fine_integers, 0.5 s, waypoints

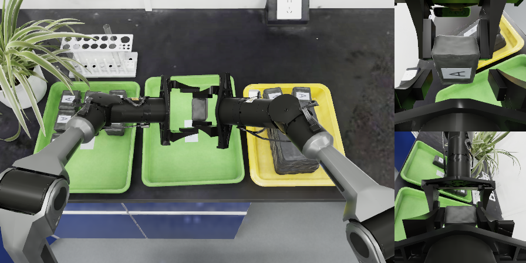R 386 15 244, 37 78 -51, 81 0 58, 53. L 406 28 207, 22 -92 -33, -82 1 -58, 84. Camera -25 6 896, 48 1 -88, 2 -100 -1
38631,1461,24375,-15277,-20777,-14380,5268,40635,2802,20735,12389,-19194,15348,8438

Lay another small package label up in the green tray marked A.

38621,1404,24391,-15271,-20800,-14368,1141,41391,1895,20696,12466,-19205,15490,4330
